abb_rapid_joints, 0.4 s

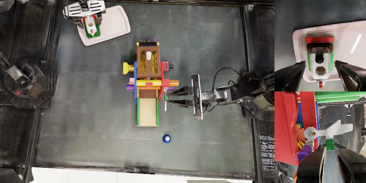R joints 14 1 64 -169 50 -3, -57 -74 129, -7 96 -25, -100 -6 4, 10. L joints 52 11 26 1 53 -57, 268 255 40, 0 0 -100, 27 -96 -1, 62. Camera -225 26 863, 25 2 -97, 5 -100 0
T_ROB_R: MoveAbsJ [13.8,1.1,64.2,-168.9,50.4,-2.7], vmax, fine, tool0;
T_ROB_R: g_MoveTo 9.8;
T_ROB_L: MoveAbsJ [52.3,10.5,25.8,1.3,53.3,-57.0], vmax, fine, tool0;
T_ROB_L: g_MoveTo 61.9;

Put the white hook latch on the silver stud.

T_ROB_R: MoveAbsJ [13.2,1.9,62.9,-169.6,49.8,-2.7], vmax, fine, tool0;
T_ROB_R: g_MoveTo 0.0;
T_ROB_L: MoveAbsJ [53.7,10.4,25.6,1.0,53.1,-56.9], vmax, fine, tool0;
T_ROB_L: g_MoveTo 62.5;
